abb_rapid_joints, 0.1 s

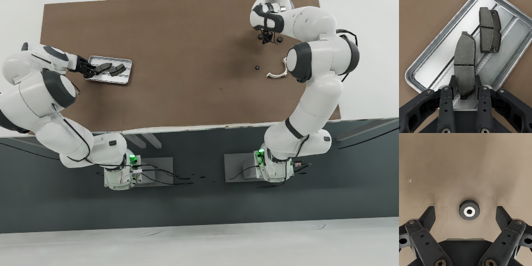R joints -8 25 10 -108 -6 133 -97, 634 -388 17, 0 -1 -100, 97 23 0, 87. L joints 7 3 13 -139 -43 133 118, 468 517 30, 19 -44 -88, -89 -46 4, 35. Camera -177 -17 1162, 24 0 -97, -5 -100 -1
T_ROB_R: MoveAbsJ [-8.1,24.8,9.8,-107.7,-6.3,132.6,-97.5], vmax, fine, tool0;
T_ROB_R: g_MoveTo 87.1;
T_ROB_L: MoveAbsJ [6.6,2.6,13.3,-139.4,-42.8,133.2,117.8], vmax, fine, tool0;
T_ROB_L: g_MoveTo 34.8;

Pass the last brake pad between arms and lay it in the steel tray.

T_ROB_R: MoveAbsJ [-8.5,25.1,10.2,-107.2,-5.4,132.5,-98.2], vmax, fine, tool0;
T_ROB_R: g_MoveTo 87.8;
T_ROB_L: MoveAbsJ [6.9,3.1,13.3,-139.5,-46.3,134.6,121.4], vmax, fine, tool0;
T_ROB_L: g_MoveTo 0.0;
